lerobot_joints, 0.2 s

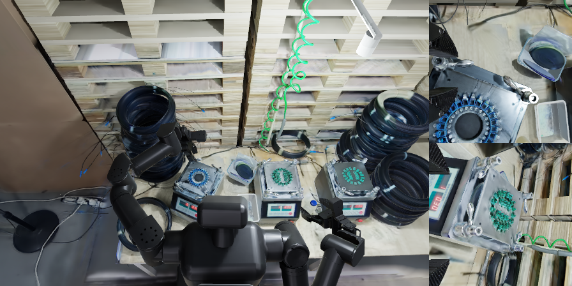R joints 37 -9 -59 -139 -8 42 70, 264 -439 331, 75 31 -58, 37 -93 -2, 105. L joints -82 39 -81 -90 13 44 -71, 538 129 334, 3 -29 -96, -100 5 -5, 41. Camera -197 29 1518, 57 -1 -82, -1 -100 0
{"right_j1.pos": 36.8, "right_j2.pos": -9.1, "right_j3.pos": -58.8, "right_j4.pos": -139.1, "right_j5.pos": -8.1, "right_j6.pos": 42.4, "right_j7.pos": 70.4, "right_grip.pos": 100, "left_j1.pos": -82.2, "left_j2.pos": 39.2, "left_j3.pos": -81.3, "left_j4.pos": -90.4, "left_j5.pos": 12.6, "left_j6.pos": 44.3, "left_j7.pos": -71.2, "left_grip.pos": 39}

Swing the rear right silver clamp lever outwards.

{"right_j1.pos": 36.8, "right_j2.pos": -9.1, "right_j3.pos": -58.8, "right_j4.pos": -139.1, "right_j5.pos": -8.1, "right_j6.pos": 42.4, "right_j7.pos": 70.4, "right_grip.pos": 100, "left_j1.pos": -82.5, "left_j2.pos": 35.2, "left_j3.pos": -83.3, "left_j4.pos": -87.2, "left_j5.pos": 10.7, "left_j6.pos": 39.2, "left_j7.pos": -72.1, "left_grip.pos": 38}
